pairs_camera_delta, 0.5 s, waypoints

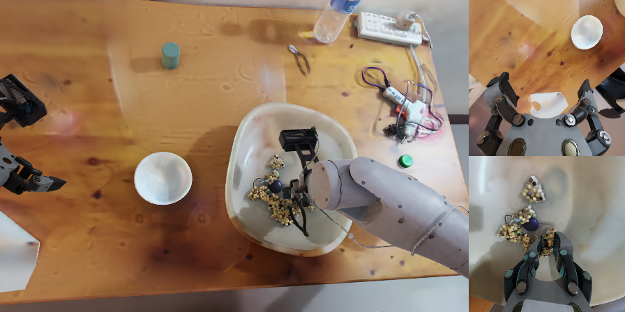R 129 79 915, -21 14 97, 97 -8 22, 21. L -318 -1 684, 22 -10 97, 74 66 -10, 121. Camera 874, 18 -35 -92

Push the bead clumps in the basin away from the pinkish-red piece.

R: position x=+2 y=-4 z=-12 rotation rx=+0.0 ry=+0.1 rz=+0.0 grip=-3 | L: position x=+0 y=+0 z=+0 rotation rx=+0.0 ry=-0.1 rz=+0.0
